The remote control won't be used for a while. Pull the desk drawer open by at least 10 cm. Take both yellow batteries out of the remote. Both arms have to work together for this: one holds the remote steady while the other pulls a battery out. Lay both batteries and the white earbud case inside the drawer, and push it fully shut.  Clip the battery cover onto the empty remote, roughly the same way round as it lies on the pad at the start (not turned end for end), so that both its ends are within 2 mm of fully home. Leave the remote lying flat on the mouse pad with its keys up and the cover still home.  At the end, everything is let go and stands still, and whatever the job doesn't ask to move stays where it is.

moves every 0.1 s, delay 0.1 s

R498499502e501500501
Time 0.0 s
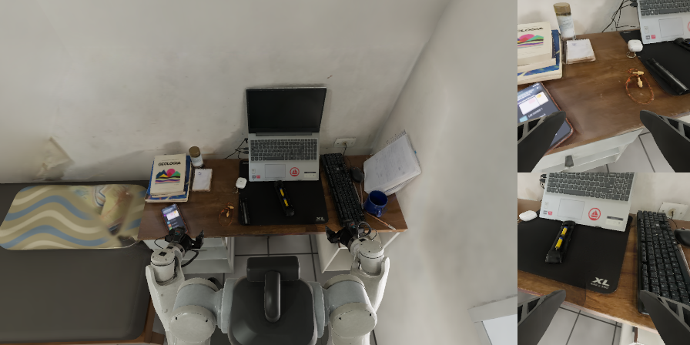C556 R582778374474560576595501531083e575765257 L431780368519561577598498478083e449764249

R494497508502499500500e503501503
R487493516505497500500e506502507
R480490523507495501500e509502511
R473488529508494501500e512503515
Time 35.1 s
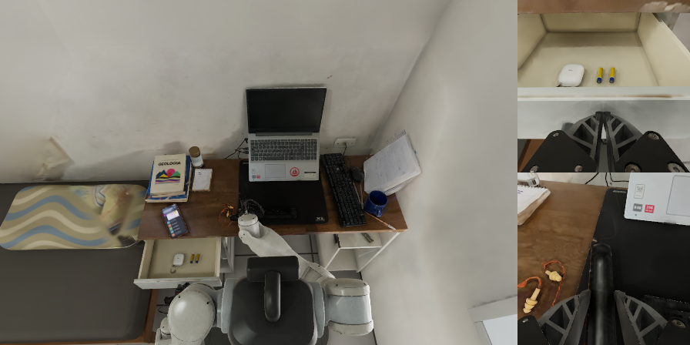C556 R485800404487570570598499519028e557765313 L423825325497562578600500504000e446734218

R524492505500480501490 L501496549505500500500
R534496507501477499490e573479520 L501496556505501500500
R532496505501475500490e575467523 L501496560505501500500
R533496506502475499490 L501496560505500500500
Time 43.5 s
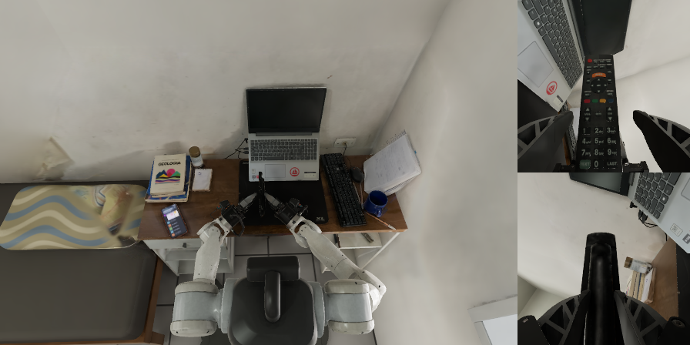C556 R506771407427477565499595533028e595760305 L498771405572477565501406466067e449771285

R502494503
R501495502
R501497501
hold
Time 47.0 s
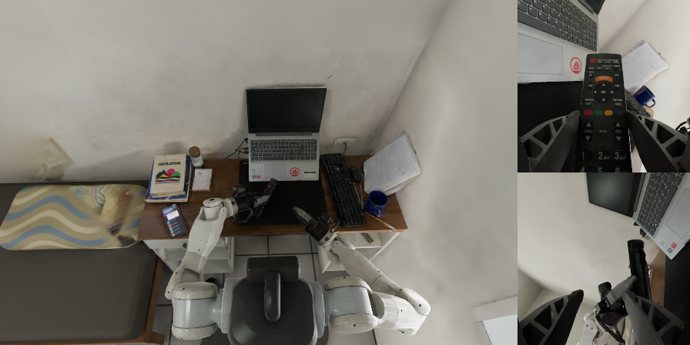C556 R537766387428475565498594534045e618743286 L511783410586530542551442437047e435761308

R500502499 L505510500509509523490e487483520
L505509500509509522490
L504511500509508523490
L505512500509508523490
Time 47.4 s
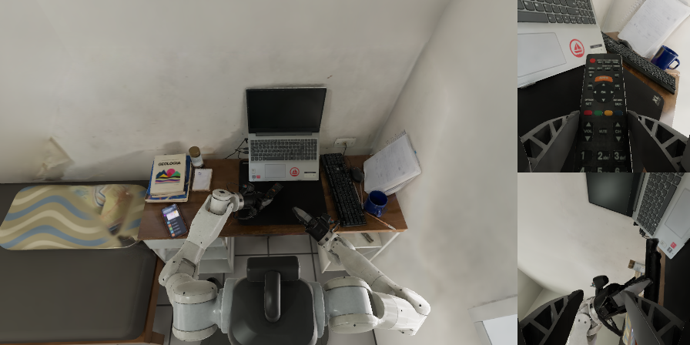C556 R537766387428476565498594533045e618743286 L513788410575554537559470425047e431755315

L506512499508509522490
L505518500508508521490
L505523501508508520490
L503526499504505512490
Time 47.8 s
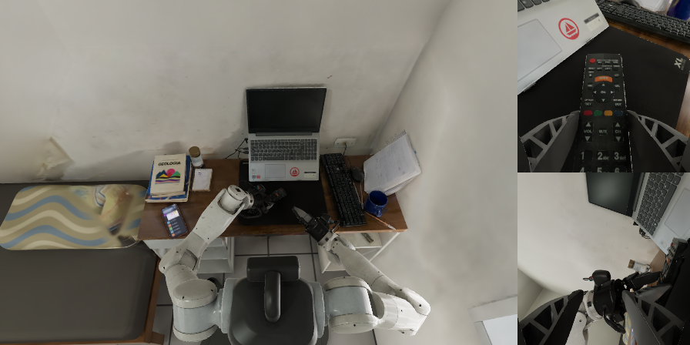C556 R537766387428476565498594533045e618743286 L515797410559573535554497416047e432751322

L500524501501501504490
L498520501
L499515499
L499507501500500500516e498497502
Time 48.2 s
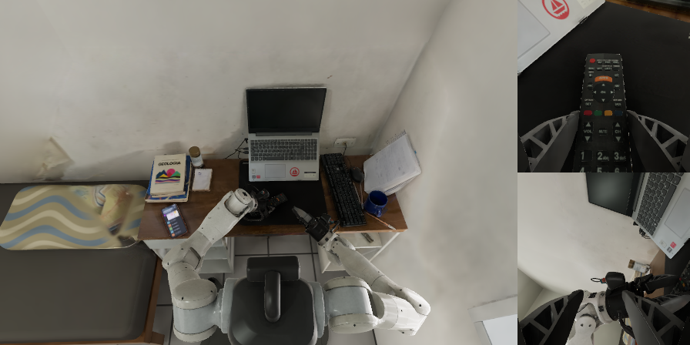C556 R537766387428476565498594533045e618743286 L515804410557574535553499415047e434751323

L499503501500500500516e497496503
L498501501501500501511
hold
hold
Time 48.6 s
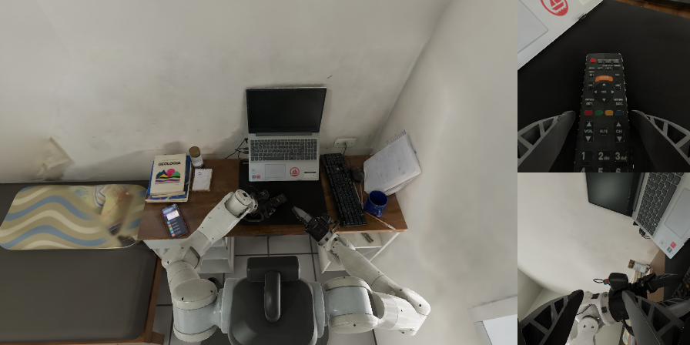C556 R537766387428476565498594533045e618743286 L515805410557574535552500415062e433750324

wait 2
L498494499
L497487499
L493474496500499499500
L489463494
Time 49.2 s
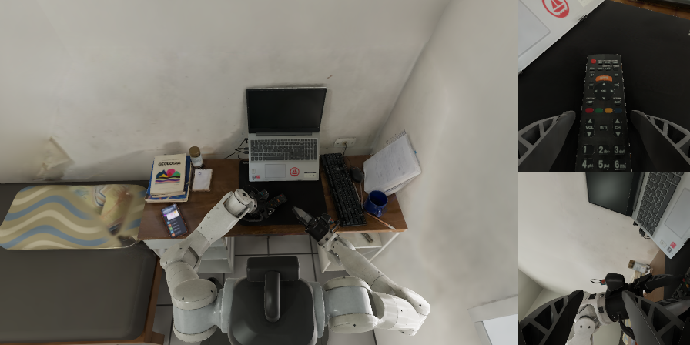C556 R537766387428476565498594533045e618743286 L514802409556575535553500415062e431749322

L476465487501497498500
L465471480502496497500
L462478478502496497500
L467480478502496497500
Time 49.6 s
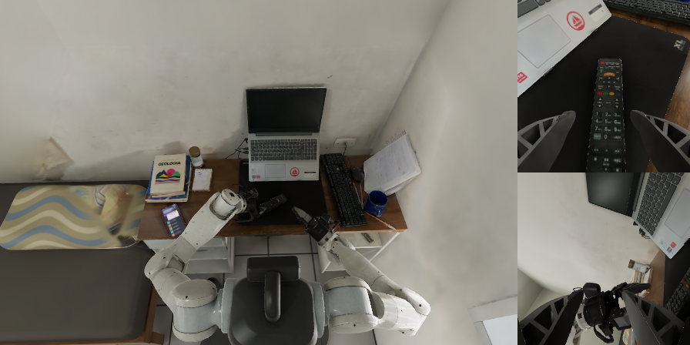C556 R537766387428476565498594533045e618743286 L500788402557572540557500418062e418747314

L477486484501497498500e475488481
L487491490e482487491
L495495496
L499498499
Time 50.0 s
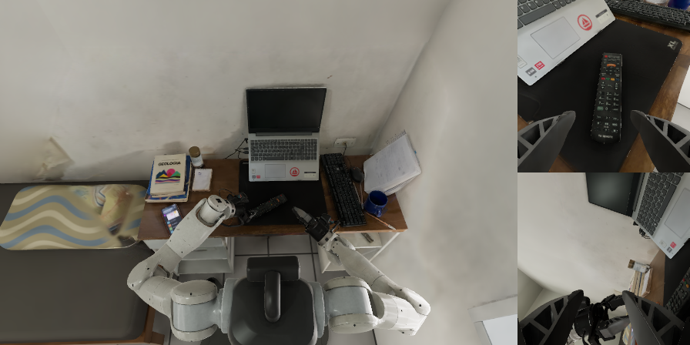C556 R537766387428476565498594533045e618743286 L493784397557571542560500420062e411744307

hold
hold
hold
hold
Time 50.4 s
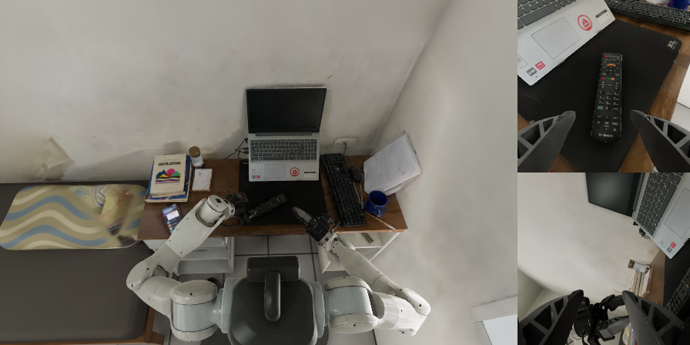C556 R537766387428476565498594533045e618743286 L493784397557571542560500420062e410743307

hold
hold
hold
hold
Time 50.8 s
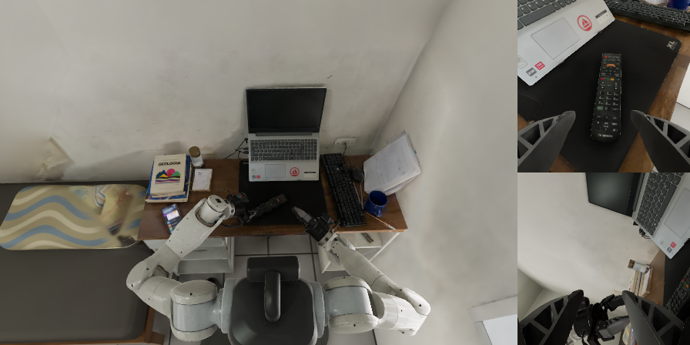C556 R537766387428476565498594533045e618743286 L493784397557571542560500420062e410743307

hold
hold
hold
hold
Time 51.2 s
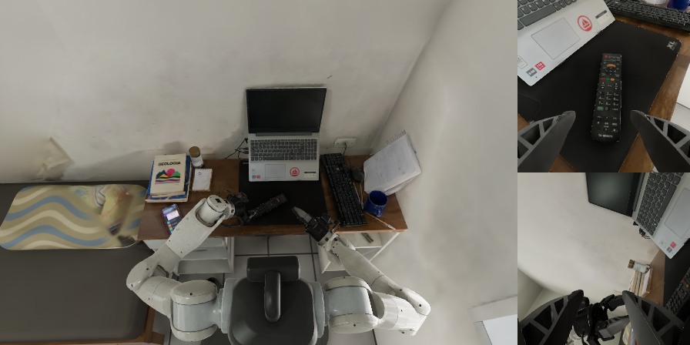C556 R537766387428476565498594533045e618743286 L493784397557571542560500420062e410743307

done
